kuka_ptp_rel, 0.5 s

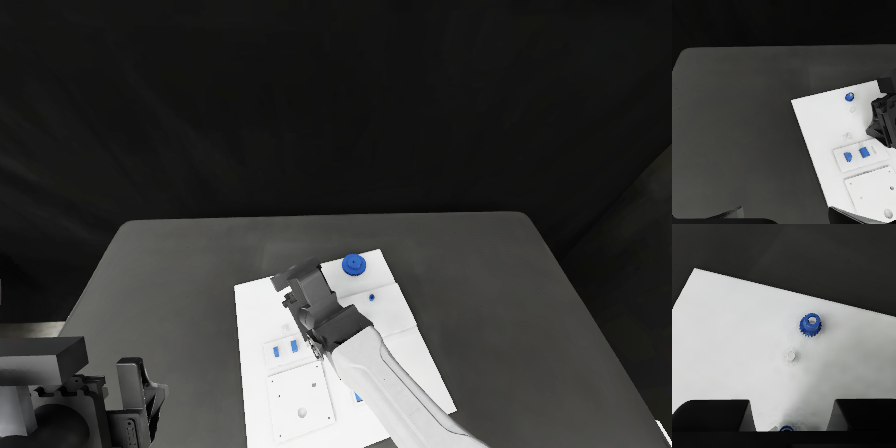R joints 29 136 109 -25 0 0, 499 30 21, 54 31 -78, 49 -87 0, 16. L joints -1 72 72 -40 0 1, 341 243 228, 76 -2 -65, -3 -100 0, 74. Camera 269 -7 642, 63 -4 -77, -6 -100 1

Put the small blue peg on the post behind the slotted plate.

R: PTP_REL {A1 -0.03, A2 -0.62, A3 0.40, A4 -0.32, A5 -0.13, A6 0.06}
R: GRIP(0.0)
L: GRIP(73.7)
